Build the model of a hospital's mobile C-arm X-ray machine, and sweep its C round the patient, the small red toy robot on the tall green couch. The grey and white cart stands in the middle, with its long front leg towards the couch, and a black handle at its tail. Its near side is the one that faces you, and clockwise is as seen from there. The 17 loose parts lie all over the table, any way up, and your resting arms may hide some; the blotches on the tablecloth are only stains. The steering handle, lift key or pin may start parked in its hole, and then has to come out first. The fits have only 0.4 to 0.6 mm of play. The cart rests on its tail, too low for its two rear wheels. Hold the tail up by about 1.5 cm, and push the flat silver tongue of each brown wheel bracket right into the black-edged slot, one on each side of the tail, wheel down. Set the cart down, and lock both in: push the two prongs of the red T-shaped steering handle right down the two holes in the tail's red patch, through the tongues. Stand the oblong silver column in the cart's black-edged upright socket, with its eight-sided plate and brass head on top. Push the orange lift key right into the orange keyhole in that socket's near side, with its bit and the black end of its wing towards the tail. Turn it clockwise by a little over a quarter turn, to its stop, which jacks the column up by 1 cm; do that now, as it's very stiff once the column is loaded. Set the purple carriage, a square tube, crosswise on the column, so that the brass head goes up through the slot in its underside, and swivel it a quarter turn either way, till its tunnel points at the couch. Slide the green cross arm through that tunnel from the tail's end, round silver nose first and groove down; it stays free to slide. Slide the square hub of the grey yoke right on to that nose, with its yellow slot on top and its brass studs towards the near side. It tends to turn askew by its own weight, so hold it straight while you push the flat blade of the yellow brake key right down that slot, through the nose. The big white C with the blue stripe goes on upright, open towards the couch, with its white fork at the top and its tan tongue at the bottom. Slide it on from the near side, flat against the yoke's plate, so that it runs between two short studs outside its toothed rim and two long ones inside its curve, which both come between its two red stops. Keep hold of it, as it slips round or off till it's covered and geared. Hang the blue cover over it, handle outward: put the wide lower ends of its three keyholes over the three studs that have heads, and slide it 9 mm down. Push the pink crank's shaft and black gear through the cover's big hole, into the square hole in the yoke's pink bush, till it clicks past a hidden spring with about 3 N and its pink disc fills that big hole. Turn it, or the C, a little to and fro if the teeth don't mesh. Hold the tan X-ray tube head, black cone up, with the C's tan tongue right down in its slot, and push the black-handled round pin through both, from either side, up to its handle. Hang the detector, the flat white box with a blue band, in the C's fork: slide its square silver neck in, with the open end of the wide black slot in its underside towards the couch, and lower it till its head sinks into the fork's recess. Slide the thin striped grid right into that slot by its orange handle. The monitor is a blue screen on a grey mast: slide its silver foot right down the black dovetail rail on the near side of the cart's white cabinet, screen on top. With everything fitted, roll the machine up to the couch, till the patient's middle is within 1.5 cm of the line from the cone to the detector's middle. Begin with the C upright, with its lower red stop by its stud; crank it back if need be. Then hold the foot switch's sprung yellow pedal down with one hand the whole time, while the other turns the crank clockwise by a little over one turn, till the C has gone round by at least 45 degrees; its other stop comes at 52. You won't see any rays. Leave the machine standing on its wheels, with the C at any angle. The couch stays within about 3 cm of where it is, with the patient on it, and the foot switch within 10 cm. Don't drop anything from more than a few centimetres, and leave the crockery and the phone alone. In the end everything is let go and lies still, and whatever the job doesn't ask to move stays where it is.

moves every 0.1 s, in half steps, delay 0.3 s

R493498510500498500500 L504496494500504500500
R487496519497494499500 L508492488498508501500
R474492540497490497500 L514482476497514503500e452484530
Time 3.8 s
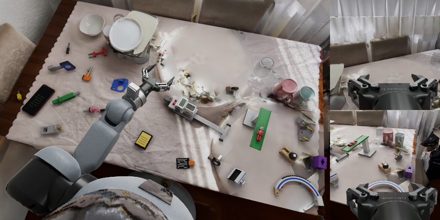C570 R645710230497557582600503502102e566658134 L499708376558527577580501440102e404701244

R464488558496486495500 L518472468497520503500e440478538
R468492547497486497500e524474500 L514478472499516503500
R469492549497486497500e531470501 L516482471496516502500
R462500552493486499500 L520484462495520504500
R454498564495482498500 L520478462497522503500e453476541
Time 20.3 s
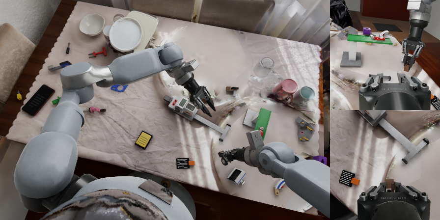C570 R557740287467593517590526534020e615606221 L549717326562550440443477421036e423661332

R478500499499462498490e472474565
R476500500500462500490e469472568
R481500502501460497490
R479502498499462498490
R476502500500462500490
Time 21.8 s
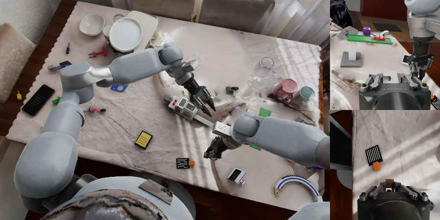C570 R541744286468594485529525593020e598600257 L549717326562550440443477421036e423661332

R494512501
R497512499
R498508501
R498504501
hold
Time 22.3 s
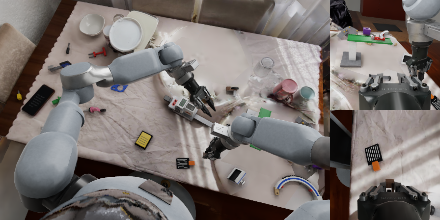C570 R540747286468593484526525593020e598603258 L549717326562550440443477421036e423661332

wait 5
R499504498
R499506498
R499510498
R499514498
R501510497
R501508497
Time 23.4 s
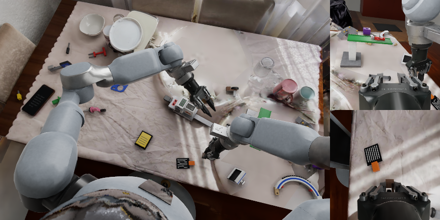C570 R540749286468593484526525593020e597604259 L549717326562550440443477421036e423661332

R503508501
R502508499
R502506499
hold
R500500500
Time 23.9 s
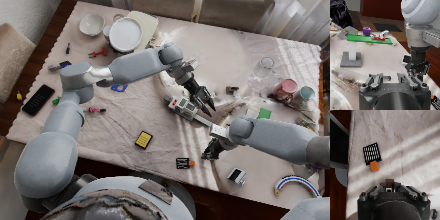C570 R540751286468593484526525593020e597606260 L549717326562550440443477421036e423661332

hold
R500498500
R502496499
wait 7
R500500500500500500516
R500500500500500500516
R500500500500500500513
hold
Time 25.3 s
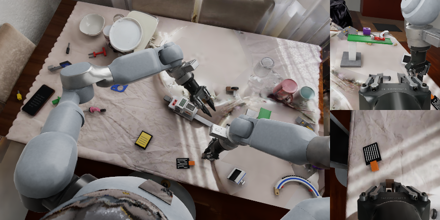C570 R540751285468593484526525593021e597606260 L549717326562550440443477421036e423661332

hold
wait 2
R501496502 L496500491500496500500
R503492501 L493502484500494500500
R507478506 L482510460498492501500
R511466506 L477516444498488501500
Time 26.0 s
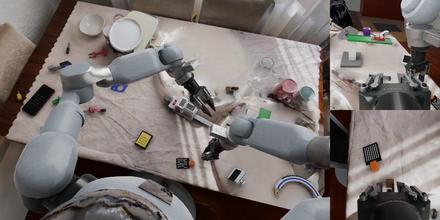C570 R540751285468593484526525593034e597605259 L549717326563551442444477420036e421661331

R515454513 L470524432497486499500
R514448516502500499500 L472524427497486499500
R513450518e514472472 L475524434497488499500
R509444525506498499500e516472467 L477524438499490498500
R506438532509498500500 L477528443499490498500
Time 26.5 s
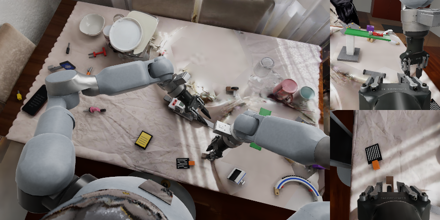C570 R543742287468593484526525593034e598599256 L543723315570551450456476414036e408664325

R505432535511498500500 L476532441497490499500
R506434539513498499500 L478534446497488499500
R506436543513498499500 L479536448497490499500e463520462
R505438546513496499500e506476473 L479536448497490499500e467520460
R503458531508496499500e507490482 L487522466497494499500
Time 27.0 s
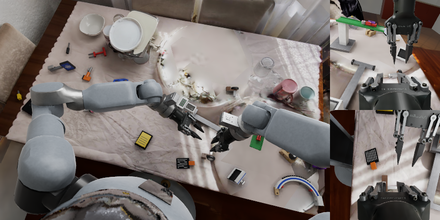C570 R545727294469595490525518595034e600591249 L537732302576550458465476409036e396668317

R501462537510498498500 L489518474500496500500
R505454546513498499500 L492522477502494499500
R508444558516496497500 L485530467497494499500
R507462541510498498500 L489520476
R504466542511496500500e504496489 L494512487498498501500
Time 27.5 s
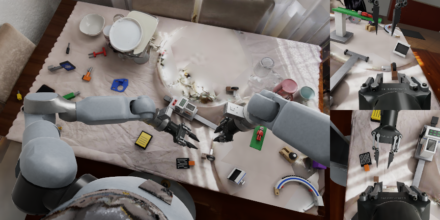C570 R547715303471596498523509597034e600586245 L533739294579549463472476407036e390670311

R506462552514496498500e506500489 L499508494500496500500
R507454565519496498500 L497510488
R504468544513496499500 L496506491
R506470548513496499500 L498502496
R508468558516496497500
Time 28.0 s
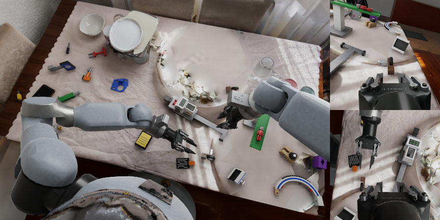C570 R549706314473596507520499598034e600583242 L532743291580549465474475407036e388672308

R509462570520496496500
R507474550514496498500e504506500
R506484552514496498500e506516504
R506490563517496499500
R506490567519496498500
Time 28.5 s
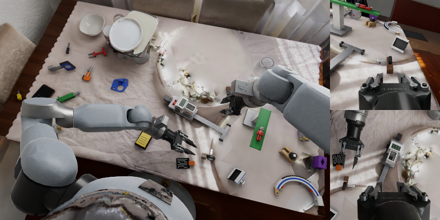C570 R551698328475595519516485598034e600581242 L532743290580549465475475407036e387672308

R505494546513498499500
R503502536508498499500
R503508536508496499500
R500510535508496499500e506526513
R501510528508498499500e508526508
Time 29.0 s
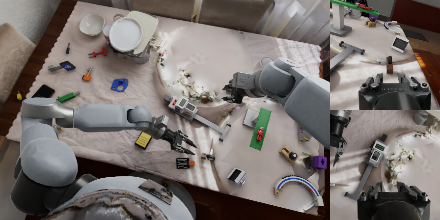C570 R554696340476593529514473595034e600584244 L531743290580549465474475407036e387672308

R499508522507500501500
R499504518
R498506516504498500500
R498508516
R498510514503498501500
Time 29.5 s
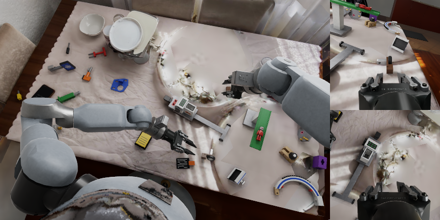C570 R555698347477591535512467594034e601588246 L532743290580549465474475407036e387672308

R499510513504498500500
R498506510
R497504503
R496502502
R496502502
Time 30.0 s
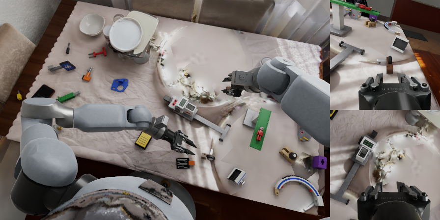C570 R555699350477590537510464593034e601589248 L532743290580549465474475407036e387672308

R496502502
R496502502
R496502502
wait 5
L503504497
L508506494
L507506497
L506510499
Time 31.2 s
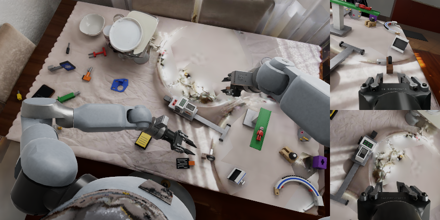C570 R555699350476590537510464593034e600589248 L532743290580549465474475407036e388672308

L506512499
L509512496
L510512498502500504500
L510514498
L509508500
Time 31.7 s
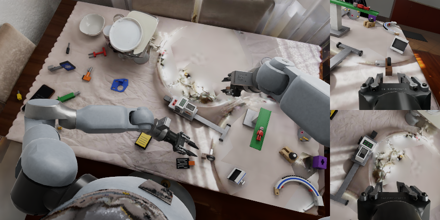C570 R555699350476590537510464593034e600589248 L534744288580548465474475407036e390674308

L506510499
L509510500
L510512498
L509512500
L507510501
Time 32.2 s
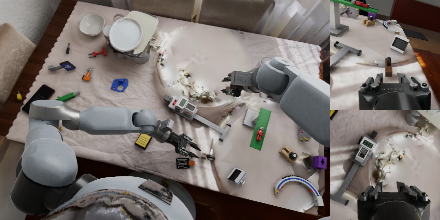C570 R555699350476590537510464593034e600589248 L537746287580549464474475407036e392676308

L507510501
L509510500
L511512500
L507510501
L505510502
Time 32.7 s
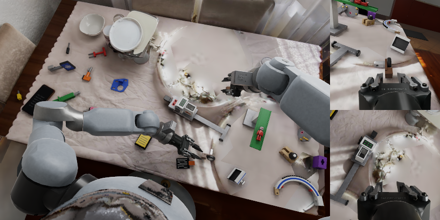C570 R555699350476590537510464593034e600589248 L539748286580549464474475407036e394678307

L505510502
L503506501
L500504504
L500504504501500502464
L500504504501500502464
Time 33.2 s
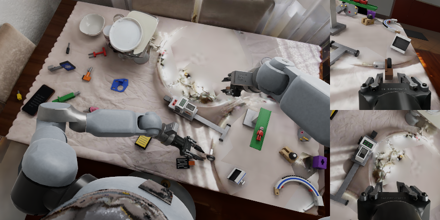C570 R555699350476590537510464593034e600589248 L541749285579549464474475407036e396679307

L499502503500500500476
L497502503500498500481
L497504503500498500481
L499502503501500502481
L499502503
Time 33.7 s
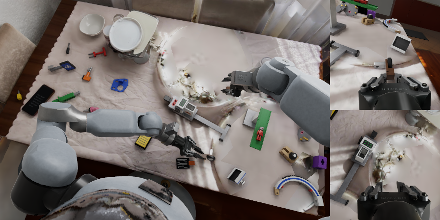C570 R555699350476590537510464593034e600589248 L542749285579549465474475407020e397679307

L497502503
L497504503
L499504503
L499502503
L497502503
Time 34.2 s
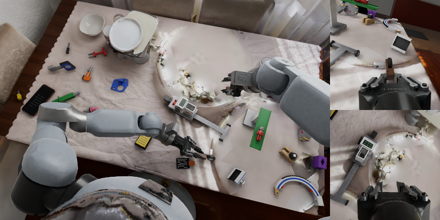C570 R555699350476590537510464593034e600589248 L542749285579550465474475407020e396679307

L497504503
L499504503
L499502503
L497502503
L497502503
L499504503
L499504503
L497502503
L497502503
L499502503
L499504503
L497504503
L497502503
L499502503
L499502503
L497504503
L497504503
L499502503
L499502503
R497502499501496497500 L497496503
R497502499503494497500 L497490503
R492502497505484496500 L499474503
R489502494508476492500 L502460504
R486502493509470490500 L504464505
R482502493510466489500 L502474504
R482506495512466488500e504506498 L499488503
R482508493512466488500e505508498 L500494504
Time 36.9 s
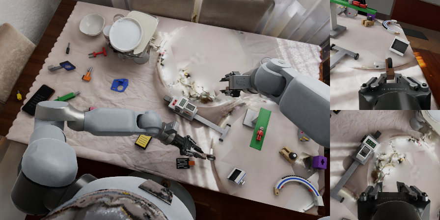C570 R552700350475589538492459591034e600589248 L541744285579550465474475407020e395678308

R477510493511466491506 L502498504
R479510492511466491506 L502498505
R483514490510466489515 L502500504
R483516490510466489512
R481514491510464489515e502512505
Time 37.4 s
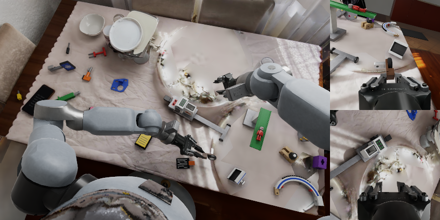C570 R547701349471587540460451577039e600589249 L541742285579550465474475407020e395677308

R481516491510466489510e504516505
R478514495511466491506
R478514495510464489500
R482516493510466489500
R483518492510466489500e502516505
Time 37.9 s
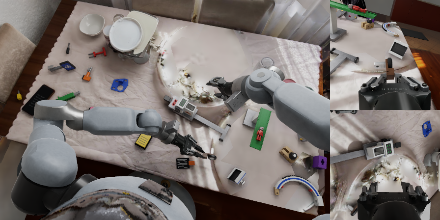C570 R543704348468586540435450556057e600591250 L541742285579550465474475407020e395677308

R483518490510466489500e504520505
R477516493511466491500
R480514494511466491500
R479516492510466489500
R483520492510466489509
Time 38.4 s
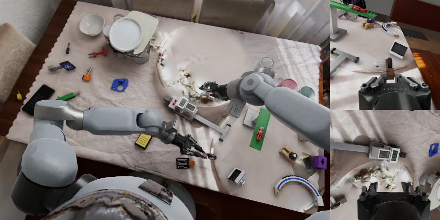C570 R538708347464585538414454523058e599593252 L541742285579550465474475407020e395677308

R482520493510466489509e498516510
R484522494510466489516e498518510
R478518495511466491512
R481516496510466489513
R482518495510466489507
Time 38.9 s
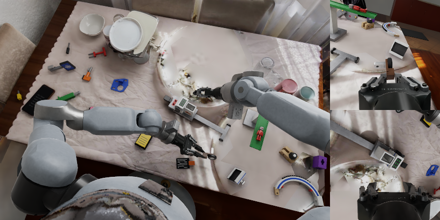C570 R533712346461585535408463488069e598595255 L541742285579550465474475407020e395677308

R484520494510466489500
R484522494510466489500
R482522495512466488500
R482522495512466488500e493516514
R483524492510466489500e495520513
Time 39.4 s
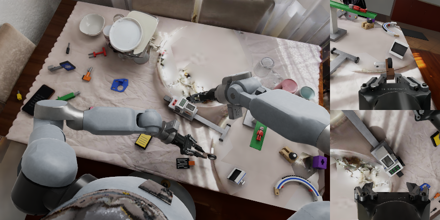C570 R528715345459586532413474458081e596597259 L541742285579550465474475407020e395677308

R481524496511466491500
R481522497511470491500
R487522495508474492500
R489518496506478493500e499518507
R497512499505490496500e506520499
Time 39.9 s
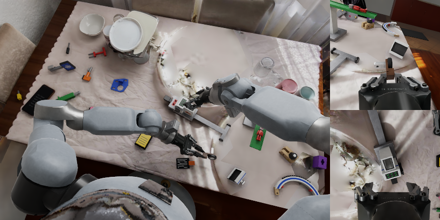C570 R522721344459587528431490429081e593599263 L541742285579550465474475407020e395677308

R493508499504492498500
R493508499505488496500
R492512497505486496500
R497512497503488497500e504518500
R498510496501492497500e510522498
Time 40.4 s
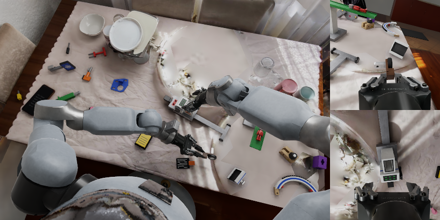C570 R520724344459587526441497419081e592602265 L541742285579550465474475407020e395677308

R494506501502494499500
R496502502
hold
hold
hold
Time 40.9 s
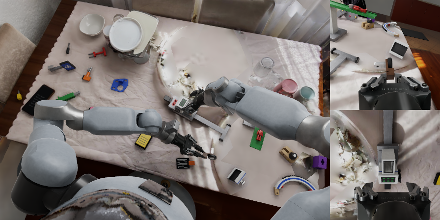C570 R519726343459588525447500415081e591604266 L541742285579550465474475407020e395677308

R498506501
R496512502
R496514500
R496514502
R497514503e508528499
R497514503e510532498
R493512503
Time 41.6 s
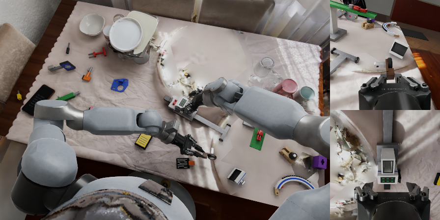C570 R518728343459588525448500415081e591606266 L541742285579550465474475407020e395677308

R494512505
R495512504
R495512504
R497508503e507524497
R495508504e508528494
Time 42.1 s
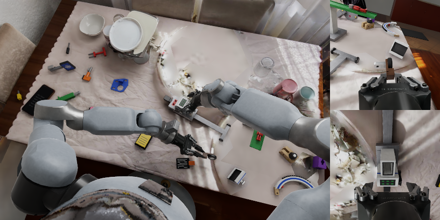C570 R517732344459588525448499415081e592611267 L541742285579550465474475407020e395677308

R494510505
R495512504
R495512502
R493512503
R495510504e502524499
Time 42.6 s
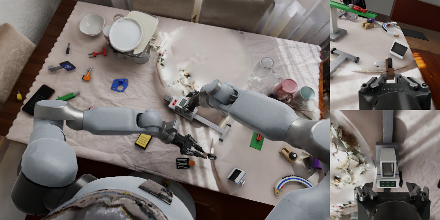C570 R516734344459588525448500415081e592616267 L541742285579550465474475407020e395677308

R496510506e503528497
R495512504
R495512504
R494512505
R495508504
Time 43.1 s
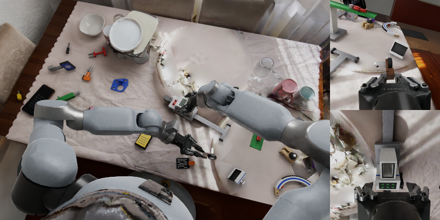C570 R514737345459588525448500415081e591620267 L541742285579550465474475407020e395677308

R497508503e501520497
R497508503e503522497
R496506502
hold
R501500502500500500460
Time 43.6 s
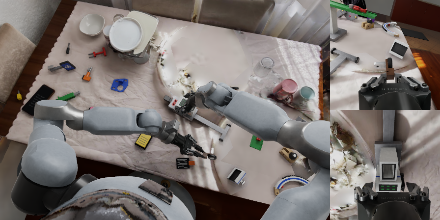C570 R513740346459588525448500415081e591623268 L541742285579550465474475407020e395677308

R500500500500500500460
R500500500500500500460
R500500500500500500460
R501500502500500500460
R500498500500500500460
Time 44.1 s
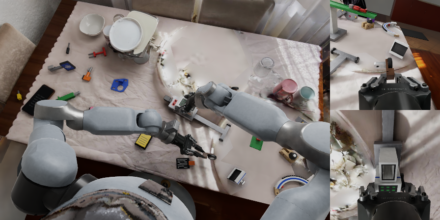C570 R513740346459588525448500415066e591624268 L541742285579550465474475407020e395677308

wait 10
R501498502
R501492502502500504490
R502488499503500507490
R501484502506500508490
R498480505506500508490
R494478507507500510490e519512478
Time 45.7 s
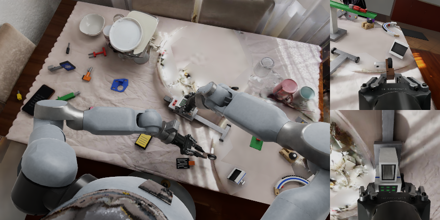C570 R514740345458587525448499415066e592625267 L541742285579550465474475407020e395677308

R495476509507500510490e519514478
R495480509506500508490
R493482510505500506490
R491484509
R491484510
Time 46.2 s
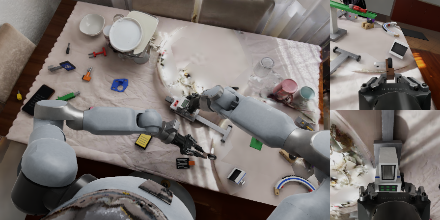C570 R515738344454584527448499415066e596626263 L541742285579550465474475407020e395677308

R490486511
R490486511
R491486510
R491486510
R490486511
R490486511
R491486510 L498498501504502498490
R491486510 L497496499506504499490
R490486511 L495492498515510500490
R490486511 L494488496523514498490
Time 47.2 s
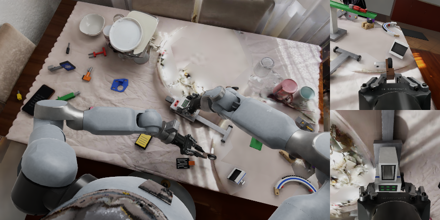C570 R515738344453584528448499415066e597626262 L541742286579550465474476406020e395677309

R491486510 L492484501529518496490
R491486510 L488484503531520497490
R490486511 L486484508532520494490
R490486511 L483484510532520494490
R491486510 L477488517532520492490
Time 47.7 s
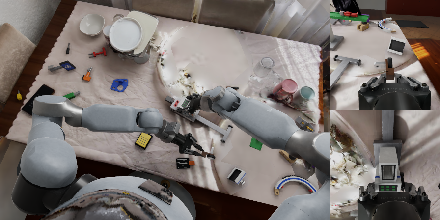C570 R515738344453584528448499415066e597626262 L540740287576557467462497407020e394673312

R491486510 L478484521533522490490
R490486511 L471490524531520491490
R490486511 L469488525531520491490
R491486510 L464490527531522491490
R491486510 L464488527530522489490
